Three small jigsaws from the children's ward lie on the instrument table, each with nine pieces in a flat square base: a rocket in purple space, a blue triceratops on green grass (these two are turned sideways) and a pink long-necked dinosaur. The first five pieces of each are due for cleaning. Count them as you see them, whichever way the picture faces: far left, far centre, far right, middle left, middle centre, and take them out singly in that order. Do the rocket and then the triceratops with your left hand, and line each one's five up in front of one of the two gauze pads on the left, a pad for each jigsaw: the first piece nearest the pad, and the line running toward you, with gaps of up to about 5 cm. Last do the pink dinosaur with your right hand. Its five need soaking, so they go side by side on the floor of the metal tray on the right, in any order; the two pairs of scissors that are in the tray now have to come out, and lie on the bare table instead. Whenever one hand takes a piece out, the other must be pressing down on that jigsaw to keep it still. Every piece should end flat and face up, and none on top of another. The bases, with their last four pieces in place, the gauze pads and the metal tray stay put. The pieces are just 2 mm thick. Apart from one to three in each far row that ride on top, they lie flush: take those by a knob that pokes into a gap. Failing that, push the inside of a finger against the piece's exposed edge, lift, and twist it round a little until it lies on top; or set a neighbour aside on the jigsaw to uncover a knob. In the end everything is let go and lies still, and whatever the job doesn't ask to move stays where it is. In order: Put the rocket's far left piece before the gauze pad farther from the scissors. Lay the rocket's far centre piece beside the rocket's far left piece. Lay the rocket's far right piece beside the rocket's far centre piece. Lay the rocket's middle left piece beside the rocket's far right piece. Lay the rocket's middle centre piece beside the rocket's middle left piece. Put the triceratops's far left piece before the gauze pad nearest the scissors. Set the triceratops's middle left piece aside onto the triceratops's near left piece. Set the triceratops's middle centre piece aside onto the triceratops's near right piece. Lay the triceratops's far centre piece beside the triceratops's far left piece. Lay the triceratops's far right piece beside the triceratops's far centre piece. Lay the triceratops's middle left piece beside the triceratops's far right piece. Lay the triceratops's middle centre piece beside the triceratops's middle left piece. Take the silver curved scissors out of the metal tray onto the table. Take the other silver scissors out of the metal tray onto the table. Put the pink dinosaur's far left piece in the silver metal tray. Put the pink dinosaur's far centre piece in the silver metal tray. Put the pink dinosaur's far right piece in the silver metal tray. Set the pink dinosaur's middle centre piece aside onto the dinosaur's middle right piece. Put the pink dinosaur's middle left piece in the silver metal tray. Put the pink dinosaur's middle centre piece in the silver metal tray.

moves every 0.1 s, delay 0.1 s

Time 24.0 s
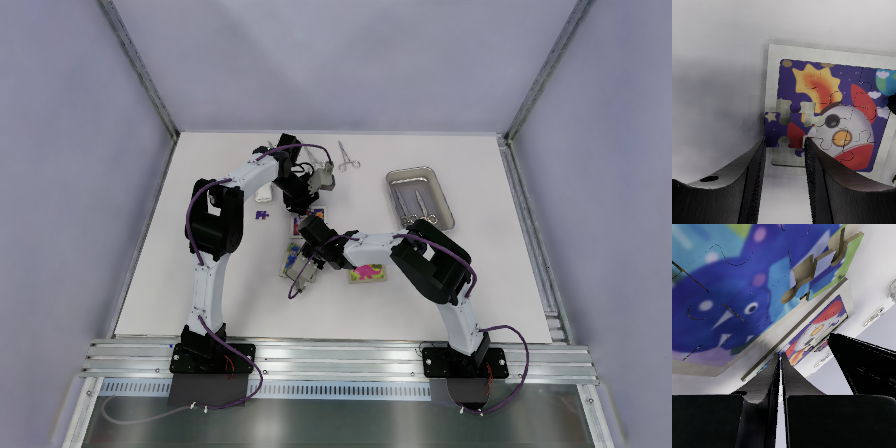C558 R484734382461577550430440538000 L478729405548587507512501401029

R499503496 L503478505506500497490
R499503496 L503478505506501497490
R500503496 L504479505506501497490
R500503496 L504484505505501498490
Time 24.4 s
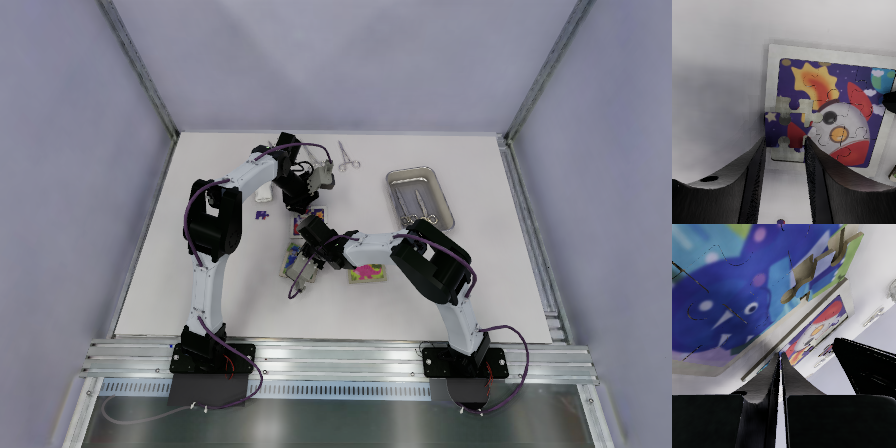C558 R484734382461577550430440538000 L478725405549587509512504401029

R500503496 L503492503503500498490
R499503496 L502501502
R499503496 L502504502
R499503496 L501504502
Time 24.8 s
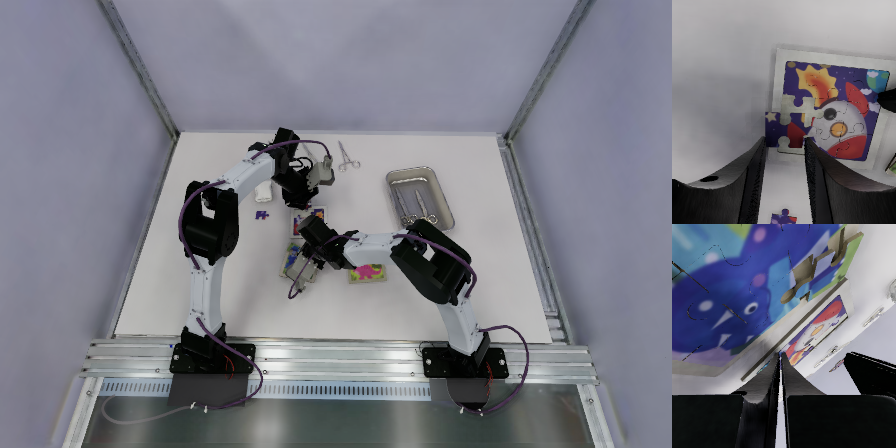C558 R484734382461577550430440538000 L479723405550586511512506401029

R500503496 L501503502
R500503496 L501503501
R500503496 L500503500
R499503496 L500503499
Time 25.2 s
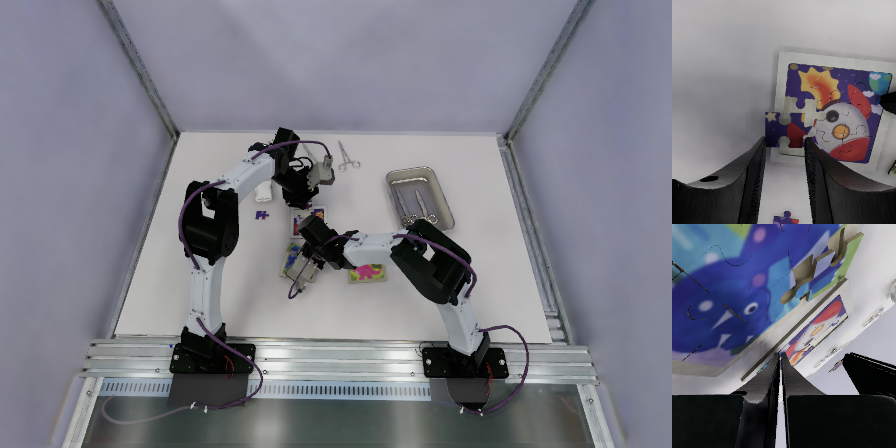C558 R484734382461577550430440538000 L479723406551585512512507401029

R499503496 L500503499
R499503496 L500503499
R500503496 L500503499
R500503496 L500503499
R500503496 L500503499
R499503496 L500503499
R499503496 L500503499
R500503496 L500503499
R500503496 L499503499
R500503496 L494500497501504500490
R499503495 L489498495503508500490
R500503496 L476496490504511500490
R500503496 L466491486507514499490
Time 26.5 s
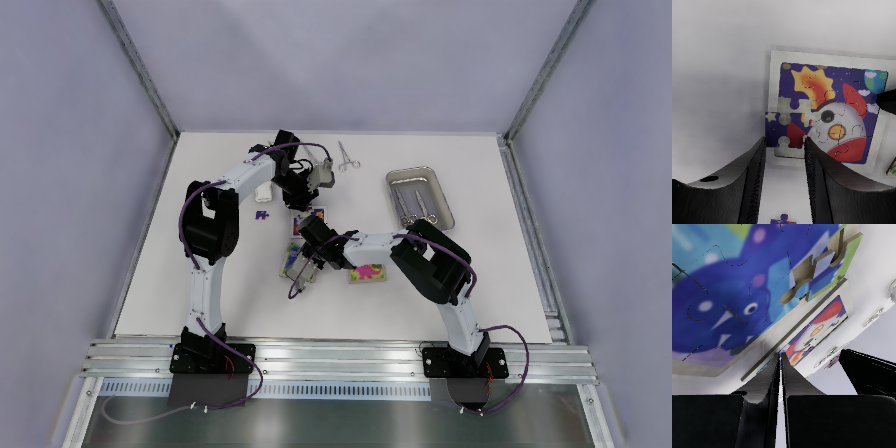C558 R484734382461577550430440538000 L478726403551586508507505400029

R500503496 L448485481508514500490
R500503496 L436478478509514500490
R500503496 L433478477509512501490
R500503496 L433484474506511501490
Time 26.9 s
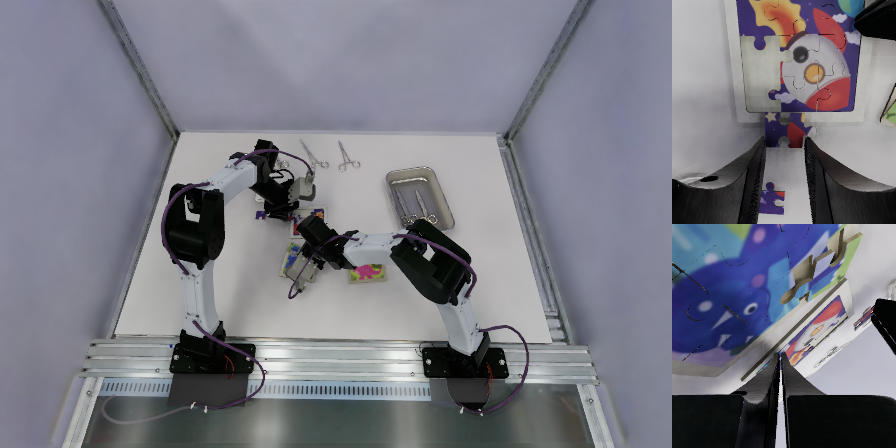C558 R484734382461577550430440538000 L464726397551586506499507400029

R500503496 L445495476502507502490
R500503496 L455503479498503502490
R500503496 L474509484496501501490
R500503495 L486511487494499500490
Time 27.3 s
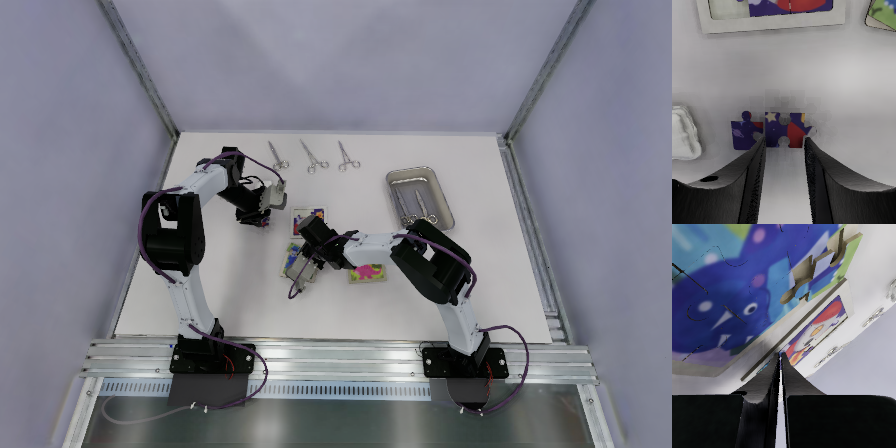C558 R484734382461577550430440538000 L447726392550587505497508400029

R499503495 L493510490494500500490
R500503496 L495512491494500500490
R500503496 L495513491493500500490
R500503496 L495512491494500500490
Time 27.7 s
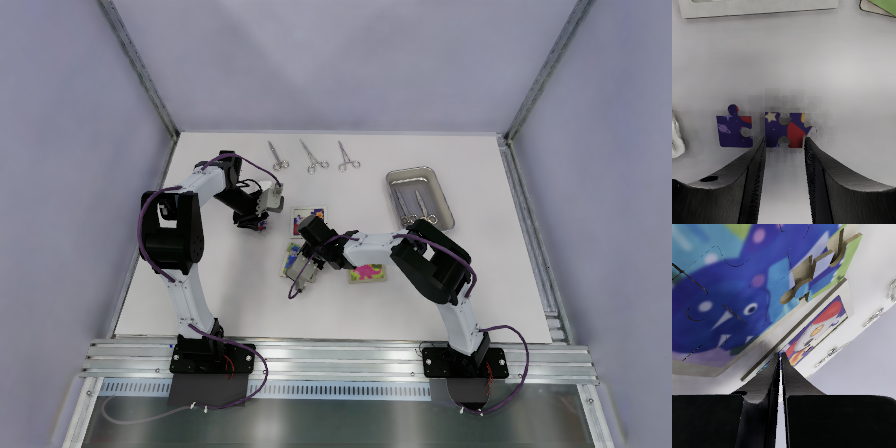C558 R484734382461577549430440538000 L445729391550587503497505400029

R500503496 L495508493495500500490
R500503496 L495504493496500500490
R500503496 L495503494497500500490
R500503496 L496502494497500500490
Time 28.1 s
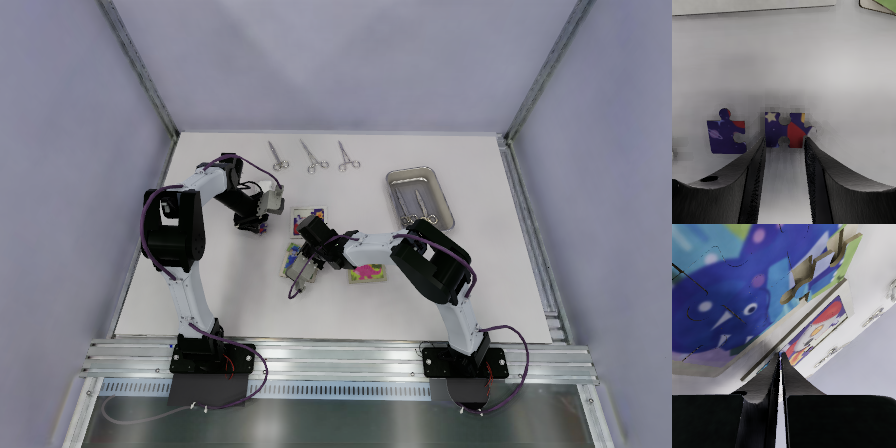C558 R484734382461577549430440538000 L445731390549587501497503400029

R500503496 L495502494497500500490
R500503496 L495502494497500500490
R500503496 L496502494497500500490
R500503496 L497502495
R500503496 L499501497
R500503496
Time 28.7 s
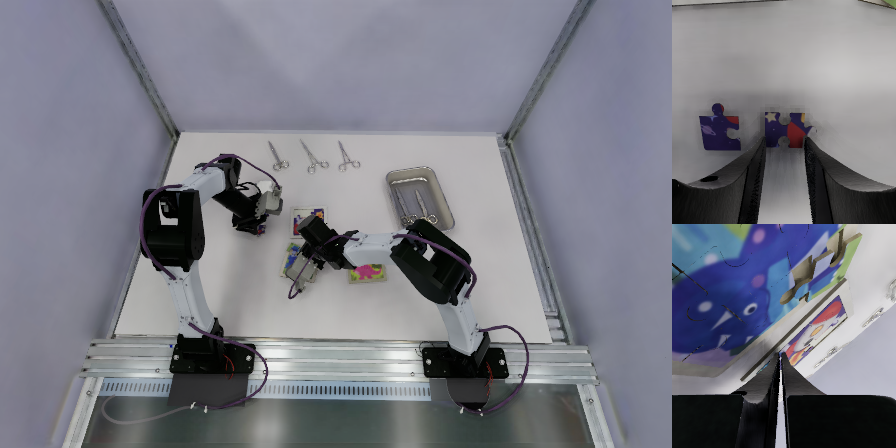C558 R484734382460577549430440538000 L444731389549587500497501400029

R500503496
R500503496
R500503496
R500503496 L500499500500500500514
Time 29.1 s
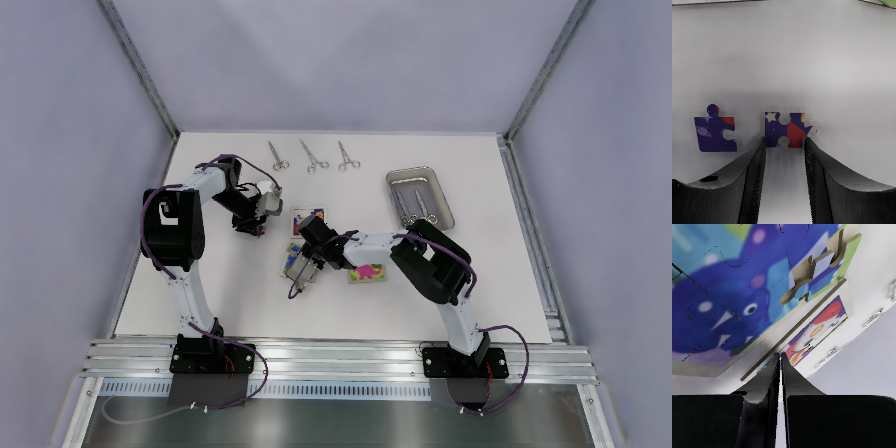C558 R484734382460577549430440538000 L444732388549587499497500400029

R501503496 L499499500500500500509
R501503496 L500493502502500500507
R501503497 L500487507506500501500
R500503496 L500481508507500500500
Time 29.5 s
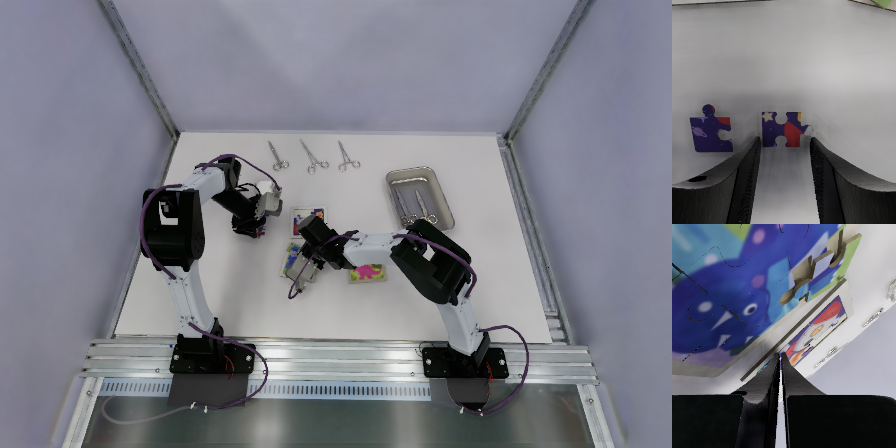C558 R484734382460577549430440538000 L444731388550587498497499400038

R500503496 L500476510509500500500
R500503496 L500470511511500500500
R501503496 L500464512513500500500
R500503496 L509464515512496500500
R500503496 L519467518509493499500
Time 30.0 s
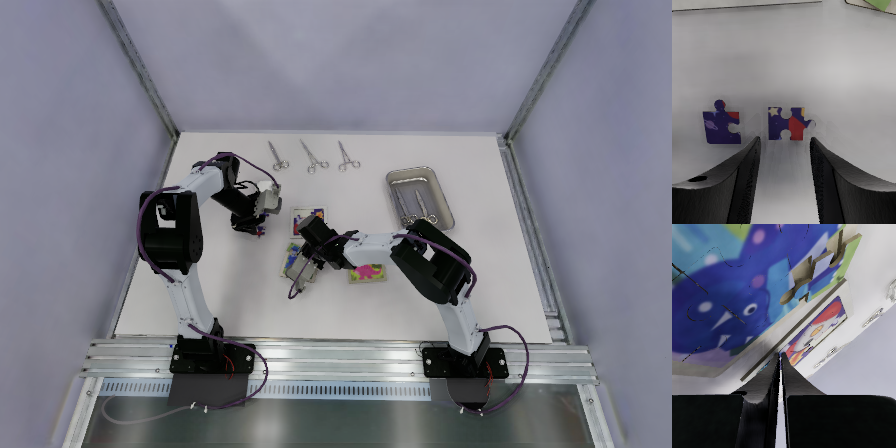C558 R484734382460577549430440538000 L444726389550587503497505400037

R500503496 L535474522506491498500
R501503497 L549477526504490498500
R501503497 L564480532504492498477
R501503496 L570486534502492498477
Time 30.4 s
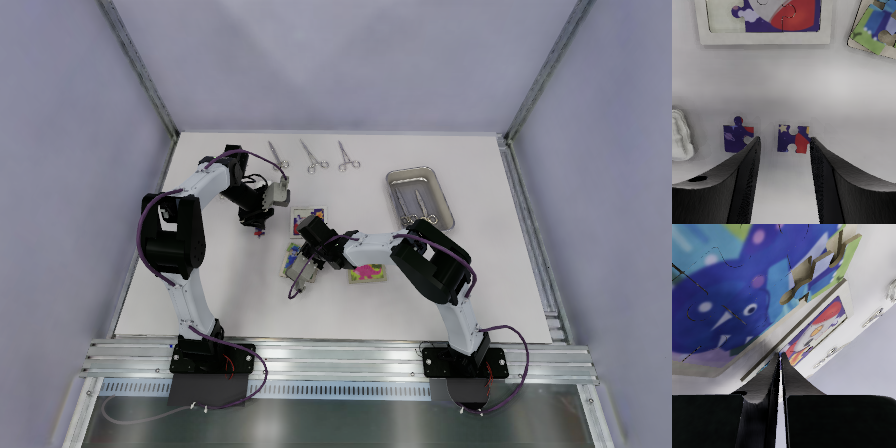C558 R484734382460577549430440538000 L456721392551586506502505400031

R500503496 L569496533501494500483
R500503496 L566500531500495501500
R501503496 L556502529502496502500
R500503496 L547502527503498502500
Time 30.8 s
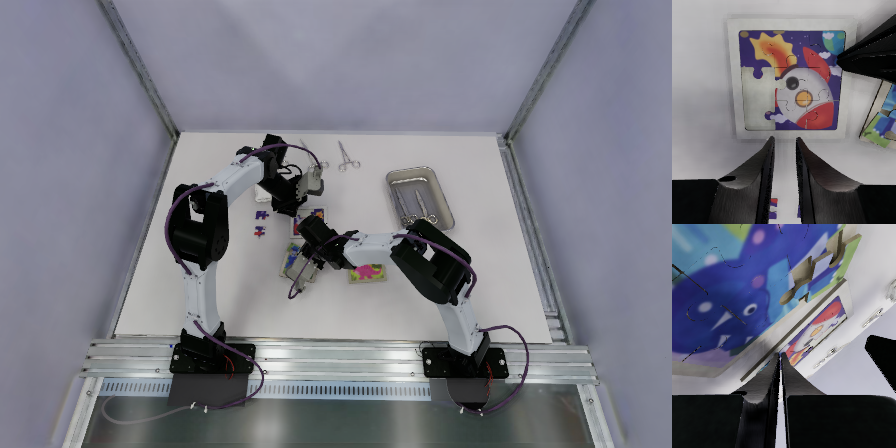C558 R484734382460577549430440538000 L475722398552585503502502400015

R500503496 L530506520503499502500
R501503496 L519509516503500502500
R501503497 L508505511503499502500
R501503496 L504499511504498502500
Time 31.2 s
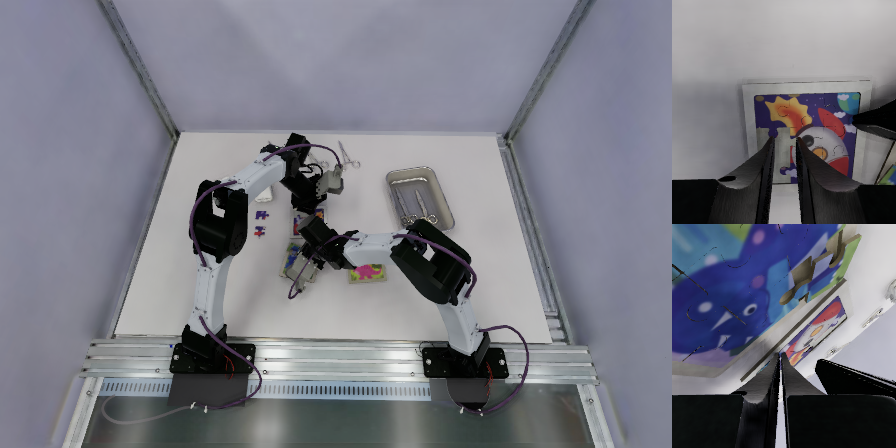C558 R484734382460577549430440538000 L485728400552586499500499400015

R501503496 L504493512505498501500
R500503496 L504491512506498501500
R501503496 L504491512506499501500
R501503496 L504491512506499501500
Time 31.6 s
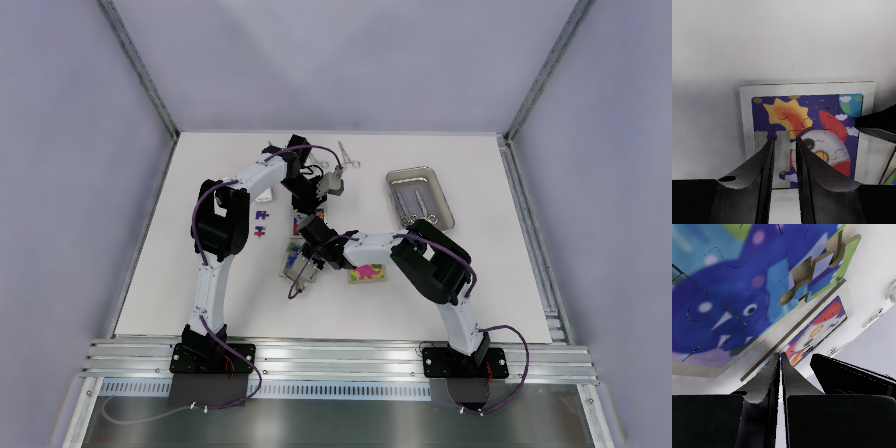C558 R484734382460577549430440538000 L485728401551586499500499400015

R501503496 L504491512506499501500
R501503496 L502494509504499501500
R501503496 L502497505
R501503496 L502499503
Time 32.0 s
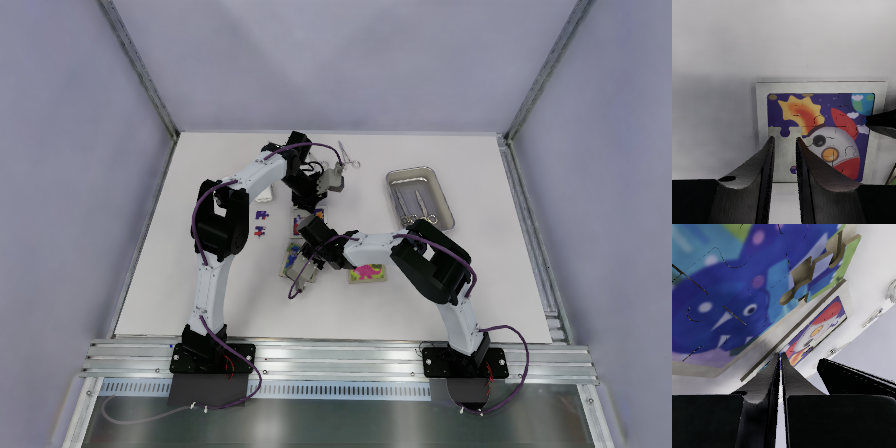C558 R484734382460577549430440538000 L485726404550586504502503400015

R501503496 L502500501
R501503496
R501503497
R501503497
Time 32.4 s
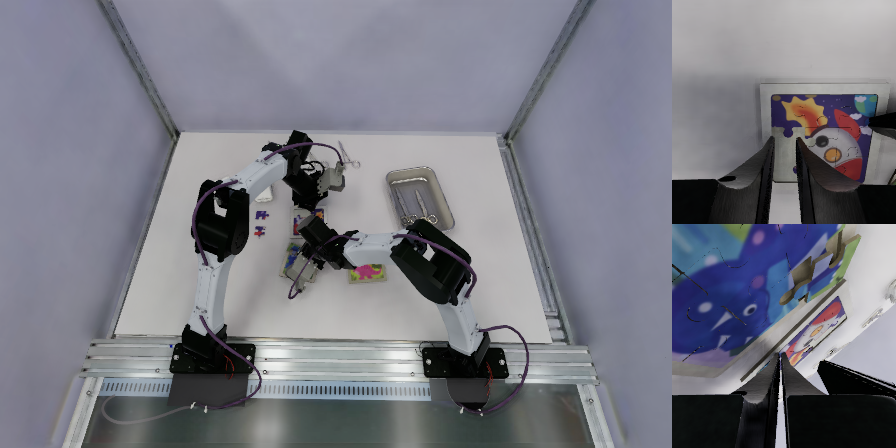C558 R484734382460577549430440538000 L485726404550586504502504400015

R501503496
R501503496 L501503499
R501503496 L501506499499500500500
R501503496 L501510498498500500500
R501503496 L500514497496500501500
R501503496 L499516495496500501500
R501503497 L499516495496500501500
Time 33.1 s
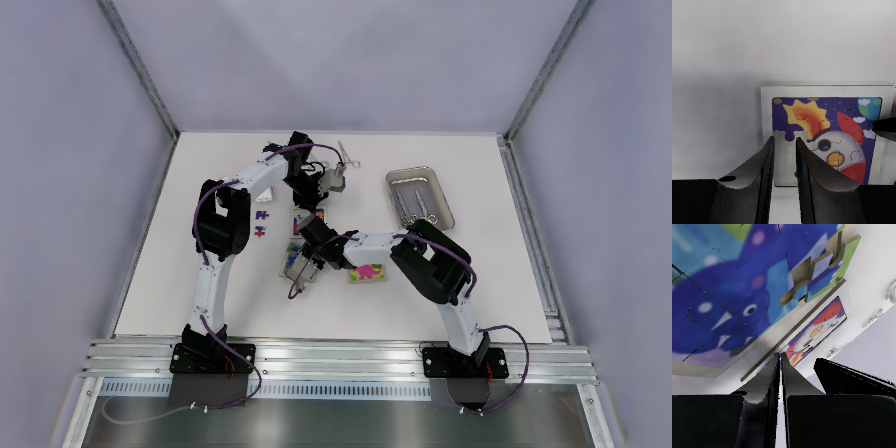C558 R484734382460577549430440538000 L486728404550587504502503400015

R501503496 L499511495497500501500
R501503496 L499509495497500500500
R501503496 L499508495497500500500
R501503497 L499507495497500500500
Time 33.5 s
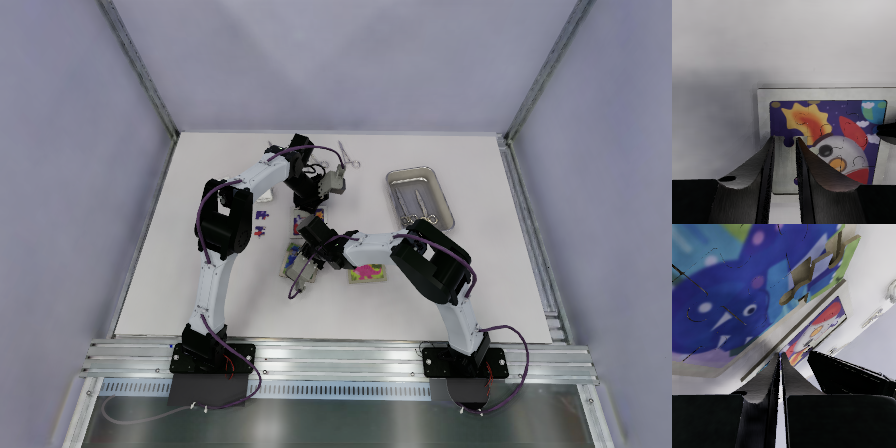C558 R484734382460577549430440538000 L486730404549587503502502400015

R501503497 L499506495
R501503496 L499505495
R501503496 L499505495
R501503496 L500504495
R501503497 L499504496
R501503496 L499504496
R501503497 L499504496
R501503496 L500503496
